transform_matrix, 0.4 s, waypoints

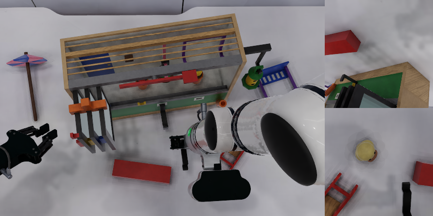R 315 -47 94, 13 12 -98, -6 99 12, 12. L 331 238 143, 60 -62 -50, 57 77 -27, 17. Camera 156 4 868, 30 0 -96, -1 -100 0
right matrix: -0.989 -0.064 0.134 0.315 -0.047 0.991 0.123 -0.047 -0.141 0.115 -0.983 0.094; gripper: 0.012
left matrix: -0.556 0.573 0.602 0.331 0.124 0.773 -0.622 0.238 -0.822 -0.271 -0.502 0.143; gripper: 0.017

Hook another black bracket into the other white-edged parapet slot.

right matrix: -0.909 0.384 0.163 0.316 0.405 0.906 0.121 -0.057 -0.102 0.176 -0.979 0.094; gripper: 0.000
left matrix: -0.557 0.573 0.601 0.332 0.125 0.774 -0.621 0.238 -0.821 -0.271 -0.503 0.143; gripper: 0.018
